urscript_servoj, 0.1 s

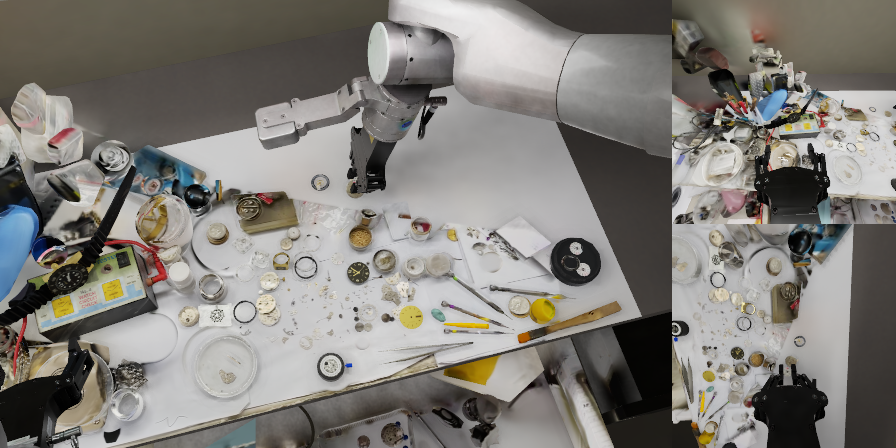R joints 88 15 -119 -49 55 34 49, 551 -104 53, 6 20 -98, 96 -28 0, 15. L joints 10 39 -10 -124 -50 58 12, 460 311 159, 81 -10 -58, -14 -99 -2, 70. Camera 194 105 847, 36 -18 -92, -45 -90 0
servoj([1.5328, 0.2549, -2.0781, -0.8569, 0.9667, 0.5962, 0.8592]) # right
rq_move(202) # right
servoj([0.1810, 0.6848, -0.1805, -2.1718, -0.8771, 1.0067, 0.2011]) # left
rq_move(0) # left

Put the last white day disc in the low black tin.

servoj([1.5365, 0.2608, -2.0738, -0.8657, 0.9689, 0.6006, 0.8531]) # right
rq_move(255) # right
